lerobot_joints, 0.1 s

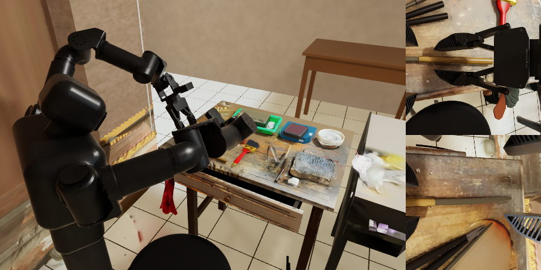R joints 79 -171 -54 -47 -72 -6 70, 549 45 22, -23 62 -75, 94 34 -1, 32. L joints 34 146 31 -101 99 21 -33, 511 107 112, 19 -54 -82, -94 -34 0, 50. Camera -58 -822 765, 48 70 -53, 82 -57 0
{"right_j1.pos": 78.9, "right_j2.pos": -170.6, "right_j3.pos": -54.0, "right_j4.pos": -46.8, "right_j5.pos": -72.1, "right_j6.pos": -6.3, "right_j7.pos": 69.7, "right_grip.pos": 34, "left_j1.pos": 34.2, "left_j2.pos": 146.4, "left_j3.pos": 30.7, "left_j4.pos": -101.4, "left_j5.pos": 99.2, "left_j6.pos": 21.1, "left_j7.pos": -32.5, "left_grip.pos": 53}

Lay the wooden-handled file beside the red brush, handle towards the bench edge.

{"right_j1.pos": 79.6, "right_j2.pos": -170.8, "right_j3.pos": -53.9, "right_j4.pos": -46.2, "right_j5.pos": -71.8, "right_j6.pos": -6.8, "right_j7.pos": 69.4, "right_grip.pos": 34, "left_j1.pos": 34.2, "left_j2.pos": 146.4, "left_j3.pos": 30.7, "left_j4.pos": -101.4, "left_j5.pos": 99.2, "left_j6.pos": 21.1, "left_j7.pos": -32.5, "left_grip.pos": 54}
